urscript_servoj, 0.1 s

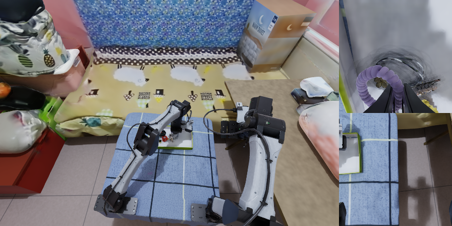R joints -14 76 99 -84 -6 -12, 273 -277 328, 49 -1 -87, 0 -100 1, 98. L joints -32 149 141 -82 -1 55, 422 -32 47, 0 2 -100, -100 -4 0, 11. Camera -93 -17 869, 63 3 -78, 8 -100 2
servoj([-0.2404, 1.3306, 1.7225, -1.4583, -0.1122, -0.2120]) # right
rq_move(0) # right
servoj([-0.5593, 2.6086, 2.4597, -1.4269, -0.0121, 0.9684]) # left
rq_move(227) # left

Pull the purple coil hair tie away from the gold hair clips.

servoj([-0.5594, 2.5872, 2.4504, -1.4255, -0.0122, 0.9683]) # left
rq_move(239) # left
